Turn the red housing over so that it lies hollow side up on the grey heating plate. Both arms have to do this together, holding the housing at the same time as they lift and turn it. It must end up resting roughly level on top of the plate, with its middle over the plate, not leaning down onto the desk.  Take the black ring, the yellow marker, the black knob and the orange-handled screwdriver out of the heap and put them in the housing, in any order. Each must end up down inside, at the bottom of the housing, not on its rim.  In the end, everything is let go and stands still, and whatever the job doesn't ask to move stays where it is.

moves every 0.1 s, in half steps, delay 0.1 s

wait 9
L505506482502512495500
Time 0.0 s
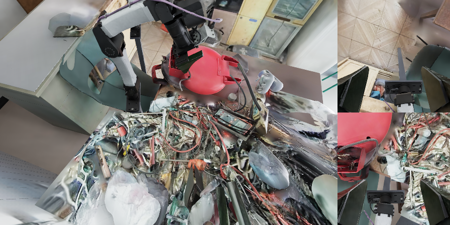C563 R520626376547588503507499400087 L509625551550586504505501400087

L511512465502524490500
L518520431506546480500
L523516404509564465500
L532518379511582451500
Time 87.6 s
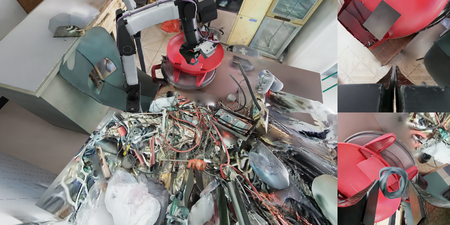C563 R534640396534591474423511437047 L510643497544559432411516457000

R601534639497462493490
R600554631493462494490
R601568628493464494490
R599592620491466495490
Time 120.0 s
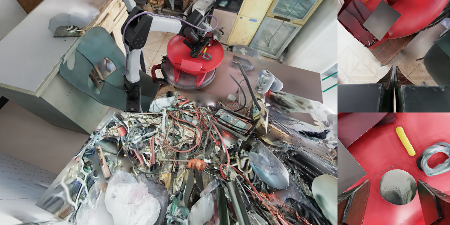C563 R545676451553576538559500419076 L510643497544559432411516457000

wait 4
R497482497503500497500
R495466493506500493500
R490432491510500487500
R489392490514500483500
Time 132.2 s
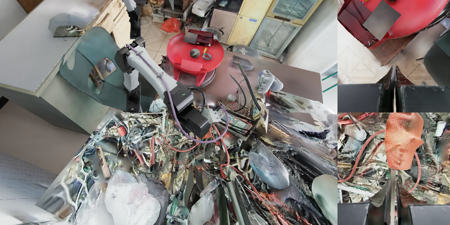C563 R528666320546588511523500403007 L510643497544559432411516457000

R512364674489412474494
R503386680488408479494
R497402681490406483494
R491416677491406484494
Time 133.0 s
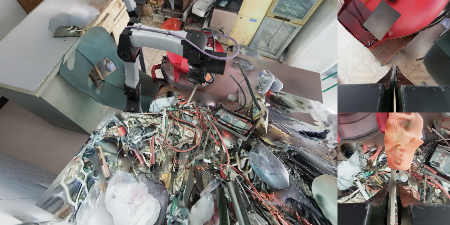C563 R536649376523587543594491468007 L510643497544559432411516457000

R478454658495408485494
R478470654495408489494
R479480649495410489494
R476496644491410489494
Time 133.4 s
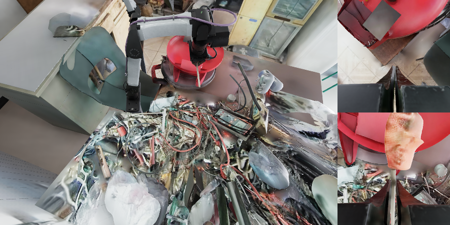C563 R537649400506588548599487511007 L510643497544559432411516457000

R476508638489410490494
R476530624487414490494
R480548612484418494494
R481560581484432498494
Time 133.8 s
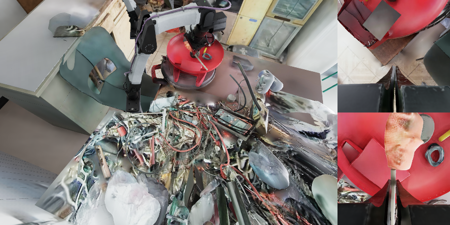C563 R535660429482590538579491560007 L510643497544559432411516457000

R489558559487444499494
R491540530491460500494
R498520514495472498494
R501496506499480494494
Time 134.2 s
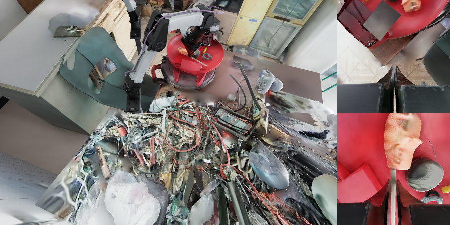C563 R533674437469592525563500577007 L510643497544559432411516457000

R501494502500486496494
R498494501498490496494
R497490499498492496494
R497486499498494496514
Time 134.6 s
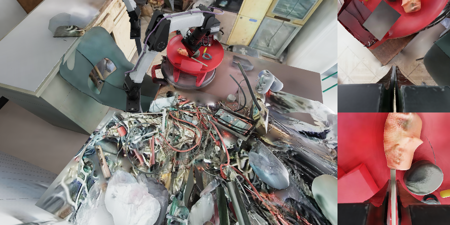C563 R533675438469592524561500579007 L510643497544559432411516457000

R497484499500494496514
R497482499500494496512
R498474496502496495500
R498472495502496495500
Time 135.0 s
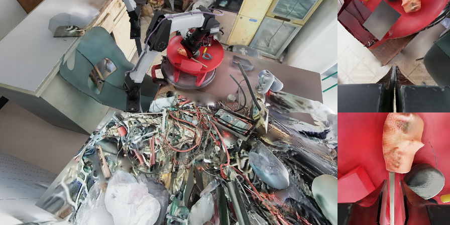C563 R534677438468592523559501581020 L510643497544559432411516457000

R496472495
R496472495
R496472495
R494474496
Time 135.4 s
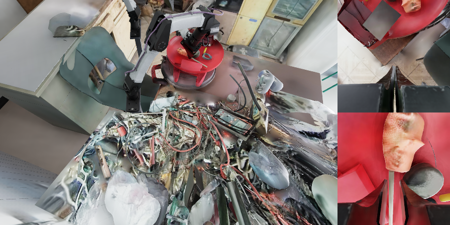C563 R534676438469592523558500581020 L510643497544559432411516457000

R493478494
R491488495
R491498495
R493504494
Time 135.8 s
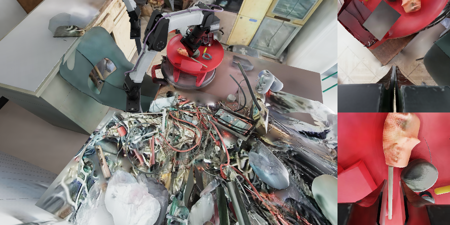C563 R534673438471593524558497581020 L510643497544559432411516457000

R493504494
R494504496
R492504497
R492504497
R494504496
R494504496
R494504496
R492504497
R494488496500502500500
R498470495503502497500
R499438492508504488500
R498408490513504479500
R466378473514508476500
R440362459514512476500
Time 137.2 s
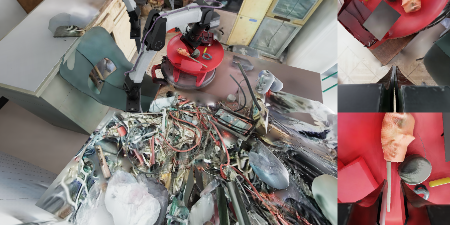C563 R534664439479594529557488581020 L510643497544559432411516457000

R420374448512514482500
R414400444506516489500
R429440453503514497500
R444468462499514503500
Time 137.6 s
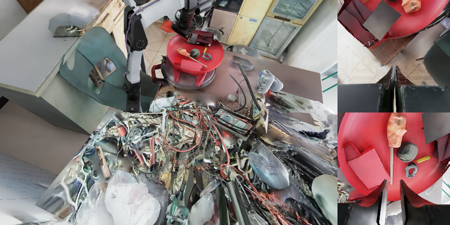C563 R524641432496592538557471577020 L510643497544559432411516457000

R464496472495510509500
R476508480494510511500
R481514482494508511500
R481514482494506511500
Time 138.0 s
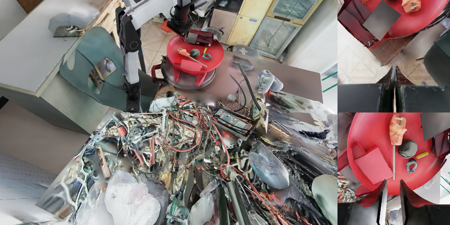C563 R522639431497592539558470575020 L510643497544559432411516457000

R481514482494506511500
R482514484494506511500
R482510484493506510500
R485506485494504507500
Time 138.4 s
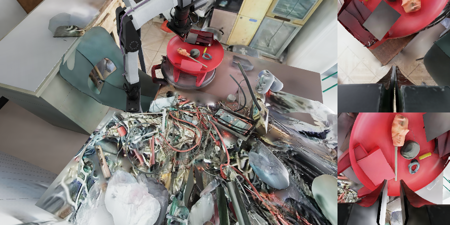C563 R521640431496592538560472575020 L510643497544559432411516457000

R485502487496502506500
R486502489498502505500
R487500490
R487502495498500505500
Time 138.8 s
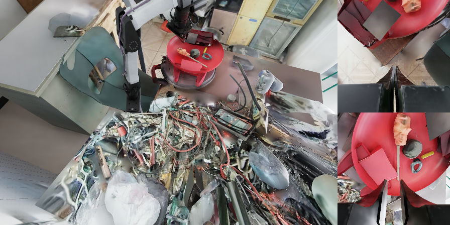C563 R521640429496593537562473574020 L510643497544559432411516457000

R488502497
R489502496498498505500
R489502496498498505500
R489502496498498505500
R489502496498498505500
R489502496498498505500
R489502496498498505500
R489502496498498505500
R488502497498500505500
R489502496498500505500
R489502496498500505500
R489502496498500505500
R489502496496500506500
R489502496496500506500
R489504496496500506500
R487508495497500508500
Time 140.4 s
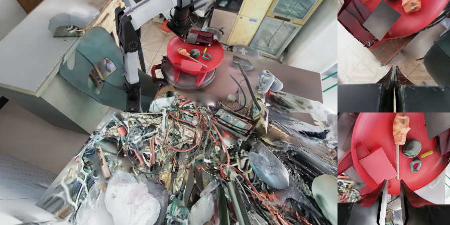C563 R521639430497592538561471574020 L510643497544559432411516457000

R486510493497500508500
R486510493495498509500
R486508493497498508500
R486508493495500509500
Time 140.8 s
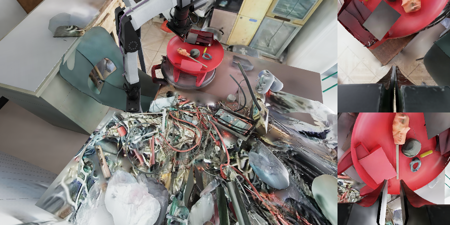C563 R521639430497592538561471574020 L510643497544559432411516457000

done
